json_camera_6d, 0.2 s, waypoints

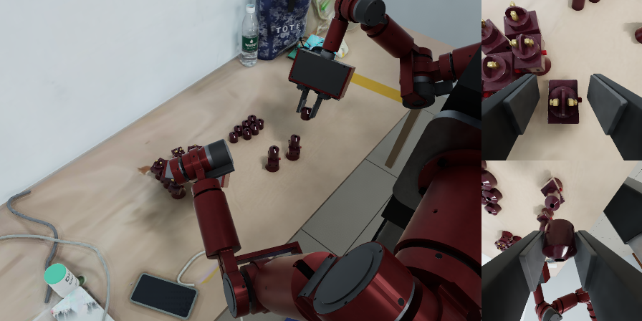R 181 -137 1018, -27 87 41, 83 43 -35, 28. L -96 42 1033, 11 8 99, 98 15 -12, 51. Camera 895, 0 -63 -78
{"right": {"position": [0.181, -0.137, 1.018], "rotation": [0.480, -0.242, 0.843, 0.833, 0.426, -0.353], "gripper": 0.028}, "left": {"position": [-0.096, 0.042, 1.033], "rotation": [0.159, -0.985, 0.060, 0.981, 0.152, -0.117], "gripper": 0.051}}

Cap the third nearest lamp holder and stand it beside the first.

{"right": {"position": [0.181, -0.137, 1.018], "rotation": [0.481, -0.242, 0.843, 0.833, 0.426, -0.354], "gripper": 0.016}, "left": {"position": [-0.097, 0.048, 1.030], "rotation": [0.151, -0.989, -0.001, 0.981, 0.150, -0.121], "gripper": 0.049}}
